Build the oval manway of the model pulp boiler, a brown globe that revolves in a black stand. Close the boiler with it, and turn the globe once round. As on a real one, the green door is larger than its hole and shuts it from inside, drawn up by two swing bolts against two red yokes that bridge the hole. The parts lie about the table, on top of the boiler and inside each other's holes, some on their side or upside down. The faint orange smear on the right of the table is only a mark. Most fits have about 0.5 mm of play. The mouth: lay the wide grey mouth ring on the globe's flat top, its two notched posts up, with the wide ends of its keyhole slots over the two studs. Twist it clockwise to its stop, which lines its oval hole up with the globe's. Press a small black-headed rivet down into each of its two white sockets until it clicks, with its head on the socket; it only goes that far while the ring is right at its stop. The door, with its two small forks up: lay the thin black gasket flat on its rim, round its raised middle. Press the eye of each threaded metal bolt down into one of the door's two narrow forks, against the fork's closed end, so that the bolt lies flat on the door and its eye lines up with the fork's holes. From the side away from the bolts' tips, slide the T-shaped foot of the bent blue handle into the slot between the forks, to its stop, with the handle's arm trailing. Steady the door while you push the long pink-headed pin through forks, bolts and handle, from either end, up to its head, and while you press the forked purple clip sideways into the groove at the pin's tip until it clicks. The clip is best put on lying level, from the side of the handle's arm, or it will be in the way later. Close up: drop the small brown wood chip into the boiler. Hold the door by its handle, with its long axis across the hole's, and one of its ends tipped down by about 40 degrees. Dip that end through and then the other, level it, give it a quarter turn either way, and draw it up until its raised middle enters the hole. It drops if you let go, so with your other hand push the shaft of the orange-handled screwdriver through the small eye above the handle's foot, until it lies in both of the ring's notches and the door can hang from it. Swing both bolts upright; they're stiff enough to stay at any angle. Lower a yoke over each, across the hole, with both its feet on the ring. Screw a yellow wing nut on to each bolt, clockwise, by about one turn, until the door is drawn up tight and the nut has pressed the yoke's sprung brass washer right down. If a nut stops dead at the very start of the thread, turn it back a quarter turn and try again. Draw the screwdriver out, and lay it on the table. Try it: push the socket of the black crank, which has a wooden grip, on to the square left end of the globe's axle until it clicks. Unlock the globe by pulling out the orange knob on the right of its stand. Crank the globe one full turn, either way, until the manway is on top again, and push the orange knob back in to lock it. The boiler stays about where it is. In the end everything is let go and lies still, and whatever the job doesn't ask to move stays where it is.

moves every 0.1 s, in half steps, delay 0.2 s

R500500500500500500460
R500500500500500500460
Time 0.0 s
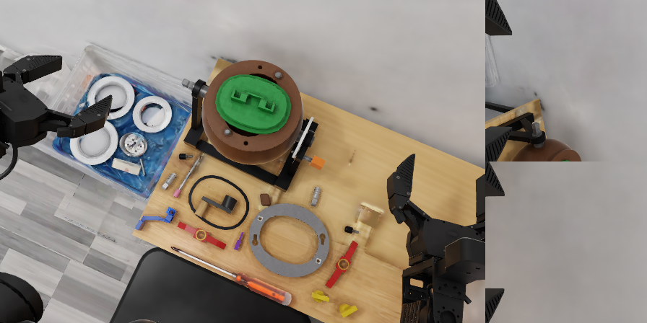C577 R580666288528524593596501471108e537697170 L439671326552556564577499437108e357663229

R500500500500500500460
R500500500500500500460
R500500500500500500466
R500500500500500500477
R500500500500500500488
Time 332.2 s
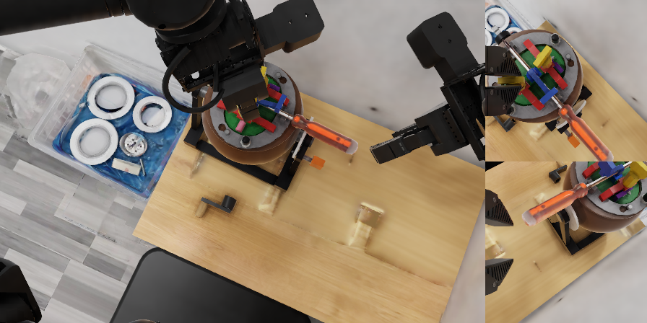C577 R557668290475597505584519550043e566569215 L501662308509599512535508407012e425578285

L508502490499532503500e507514510
L508502490501528502500e503502501
L503502493502526503500
L502502492499522503500
L502502492500518500500e493490493
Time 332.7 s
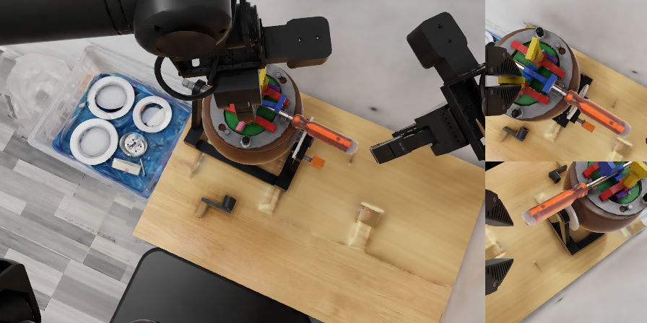C577 R557668290475597505584519550043e566569215 L502662308509599511506511401012e426584290

L503502493500516500500e492474484
L496502501502514503500
L496502498502516503500
L499502496502518503500
L499502496501522502500e493470478
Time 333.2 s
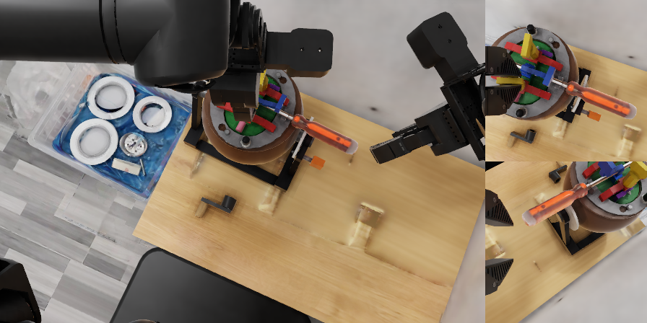C577 R557668290475597505584519550043e566569215 L502662308510599510488511401011e424583289

L499502496502526503500e490466475
L492500503504532507500
L496502498503540505500
L496504498504554507500
L496504498506564508500
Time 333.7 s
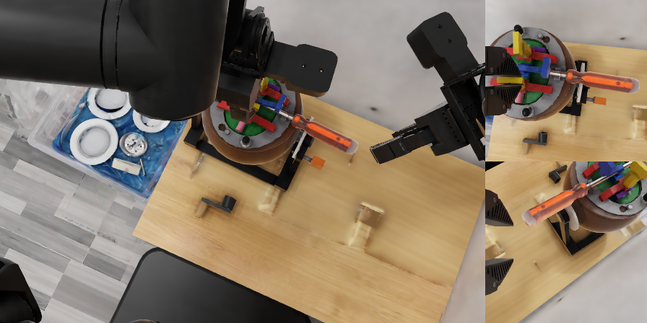C577 R557668290475597505584519550043e566569215 L503662308510599510464513408011e422579286

L495504496507578510500
L494502499508592512500
L494502499508600512500
L494504499507600510500
L497504499507600510500e514518514
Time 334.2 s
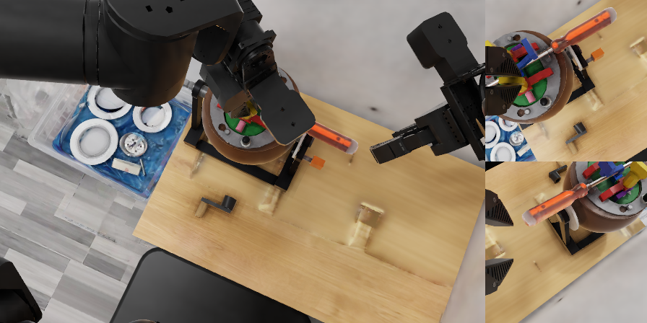C577 R557668290475597505584519550043e566569215 L503662308509599511415513448011e417579286

L500502500508598512500e532516512
L499502503511600512500
L503502501508602512500
L506500498507606510500
L507500500507606510500
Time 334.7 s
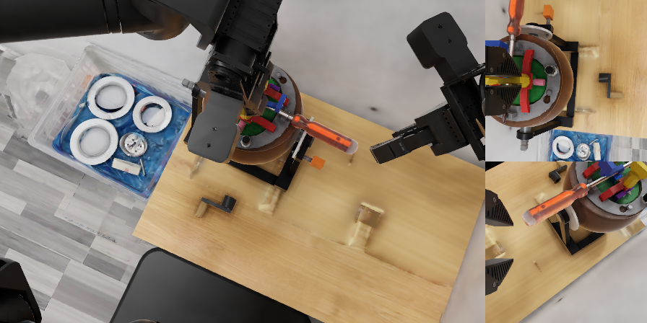C577 R557668290475597505584519550043e566569215 L501662308508599512413502548011e422585291

L508498497503560505500
L510498493498514501500
hold
hold
hold
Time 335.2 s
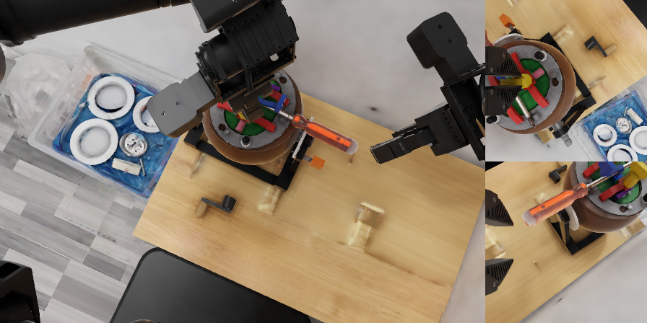C577 R557668290475597505584519550043e566569215 L502662308509599511452495587011e432591293

L500500500500500500530
L500500500500500500530
L500500500500500500523
L500500500500500500509
hold
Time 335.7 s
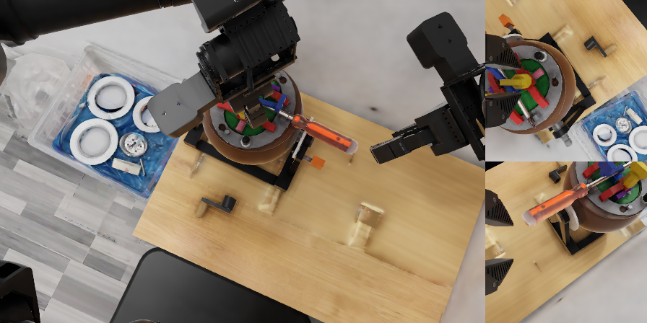C577 R557668290475597505584519550043e566569215 L502662308509599511452495588032e433591293

hold
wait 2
L500506500
L500512500
L501510497
L501504497496458493500
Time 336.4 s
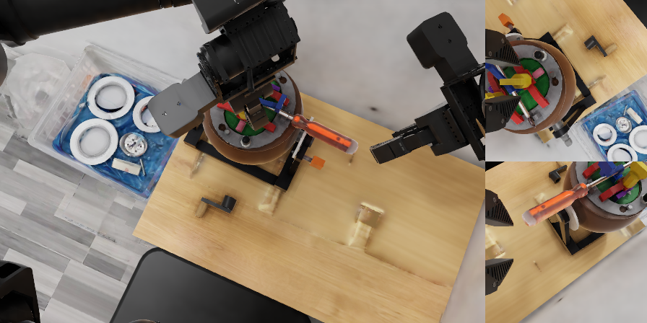C577 R557668290475597505584519550043e566569215 L502663308508599511452494587040e432591293

L502500499491416490500
L490500507492400491500
L489502502493398493500
L490502499493398493500
L492500498492400491500e469454468
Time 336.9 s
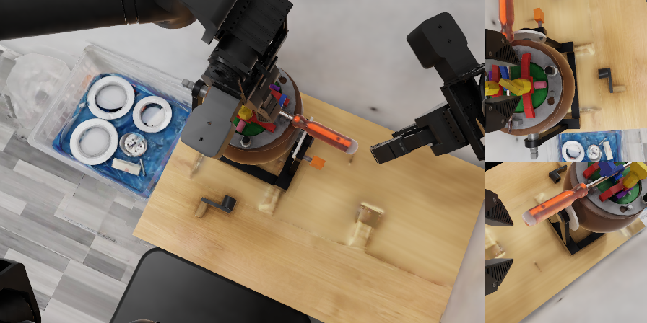C577 R557668290475597505584519550043e566569215 L503664308510599510411504545040e424587291

L492500498491400490500e481452465
L491500504494400492500
L494500502494408494500
L497500499493414493500
L500498500494422492500
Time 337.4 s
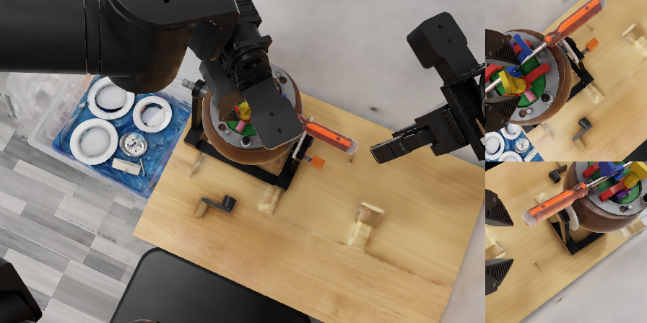C577 R557668290475597505584519550043e566569215 L502664307509599509413513453040e418577285

L498496501497432495500
L501496502498442494500
L504498502498450494500
L503498501497458495500e519496497
L504496502498464497500e518494495
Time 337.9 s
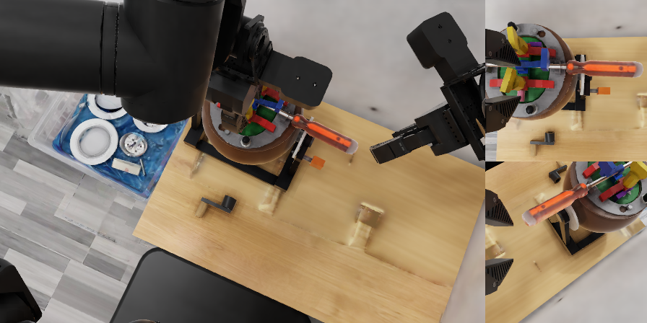C577 R557668290475597505584519550043e566569215 L502664307509599510457513411040e422575283

L500496507499468498500
L502498503498472497500
L501498502498474497500
L501498504498474497500
L499498506499472498500
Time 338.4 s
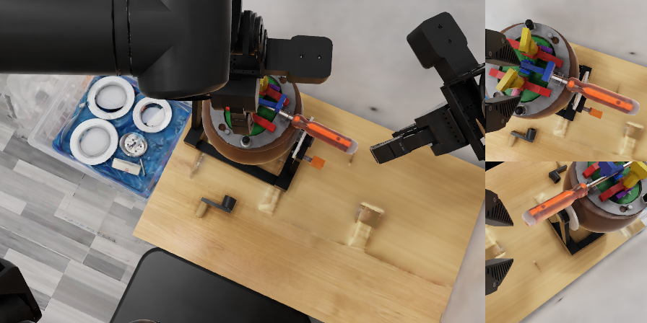C577 R557668290475597505584519550043e566569215 L502664307509599510491511401040e426575282

L497498507501470497500e511480481
L500498507501468497500e509478477
L495498511501466497500
L497498509499480498500
L497498509
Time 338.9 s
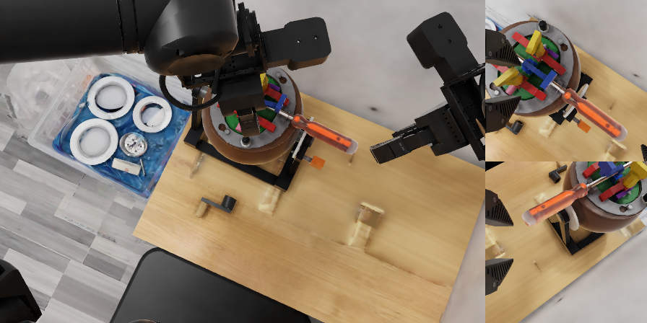C577 R557668290475597505584519550043e566569215 L503664306510599510515508401040e428572280

hold
hold
hold
L498500501499484498500
L498500501498466497500
L497498509502476499500
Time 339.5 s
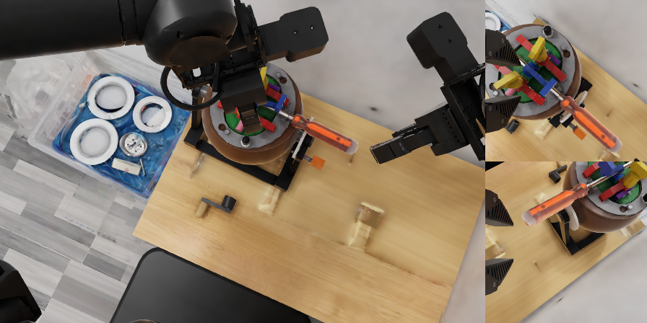C577 R557668290475597505584519550043e566569215 L502664307510599509526507404040e428571278

L495498511503494501500
hold
hold
hold
hold
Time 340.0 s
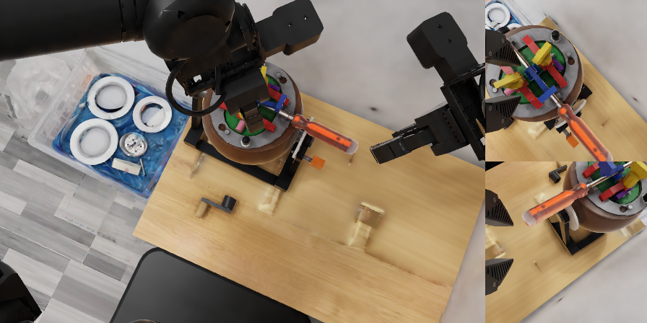C577 R557668290475597505584519550043e566569215 L502664307509599510538506408040e429569276

L502498499500500500470
L502498499500500500470
L500498500500500500477
L500500500500500500491
hold
hold
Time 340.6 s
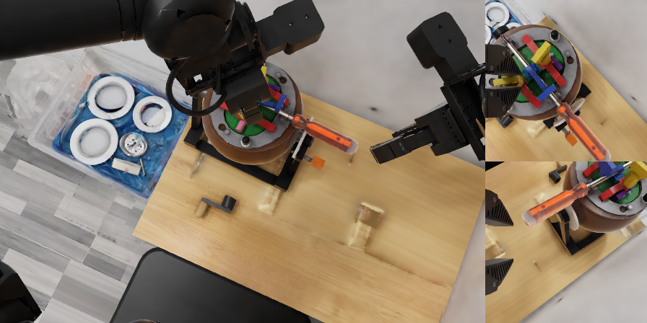C577 R557668290475597505584519550043e566569215 L502664307510599510538506408015e429569276

hold
L498502501502516503506
L498502501503534505500
L500502500502538503500
L501502497504536502500
L501502497505536504500
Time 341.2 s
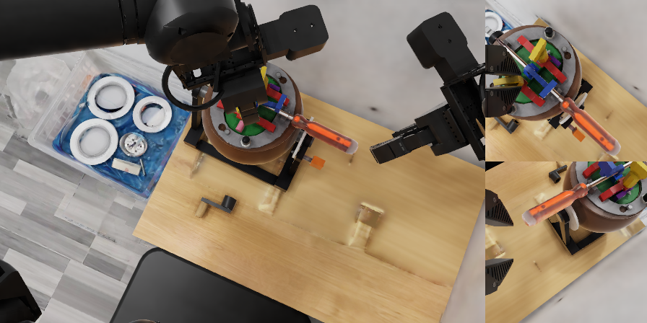C577 R557668290475597505584519550043e566569215 L502664307509599510523508403014e428571279

L499502498503534505500
L499504496501532504500
L499504496502532503500
L499504496502534503500e489496495
L499502496503536505500e490492492
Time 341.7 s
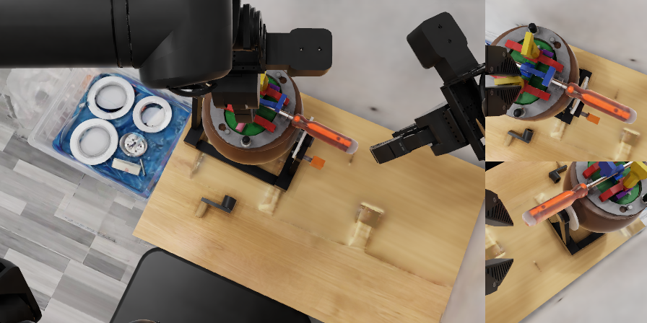C577 R557668290475597505584519550043e566569215 L502663308510599510491511401012e425575283

L497502495504542507500
L498502497503546505500
L498502497503554505500
L496502498504560507500
L496502498507568507500
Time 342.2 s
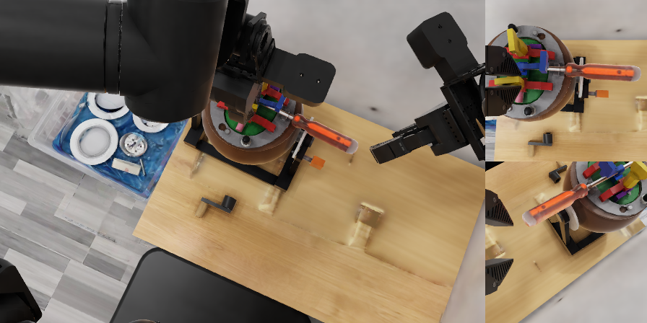C577 R557668290475597505584519550043e566569215 L503663308510599510454513412012e422575283

L496502498507574507500
L497502499507586510500
L497502499508592512500e499516513
L498502501508598512500e508518516
L500500500508600512500
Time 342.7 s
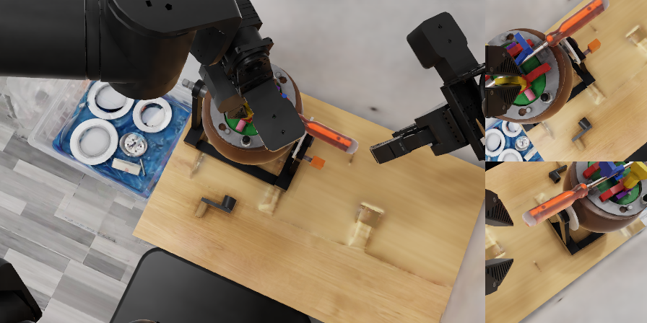C577 R557668290475597505584519550043e566569215 L502664307509599511407512466012e418578285

L503500501507602510500
L503500501509604510500
L504500502504558507500
L504500502501514502500
hold
